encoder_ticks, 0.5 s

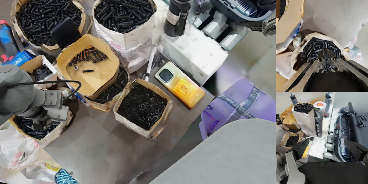R joints -130 53 109 121 50 -34 -55, 294 -450 279, 74 31 -59, 37 -93 -2, 100. L joints 136 59 -78 -101 -23 17 51, 418 125 55, 0 0 -100, -77 64 0, 5. Camera 109 33 964, 24 -18 -95, -59 -81 0
565,2647,3284,3422,2615,1660,1428,100,3601,2724,1165,902,1781,2244,2632,5

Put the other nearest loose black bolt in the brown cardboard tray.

565,2647,3284,3422,2615,1660,1428,100,3472,2696,1121,859,1725,2240,2744,0
